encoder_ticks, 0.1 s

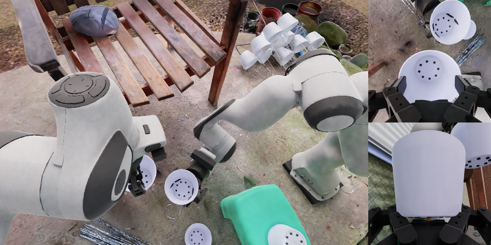R joints 53 34 6 -130 126 72 149, 118 129 279, -40 77 49, 89 47 -2, 64. L joints -12 -44 -29 -131 -20 88 18, 196 202 448, -4 2 -100, -99 10 4, 79. Camera 18 156 969, 42 -22 -88, -45 -89 0
2652,2434,2119,569,3477,2871,3741,64,1912,1544,1718,554,1817,3053,2248,79

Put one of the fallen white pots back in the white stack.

2652,2434,2119,569,3477,2871,3741,64,1917,1508,1780,485,1840,3091,2329,79
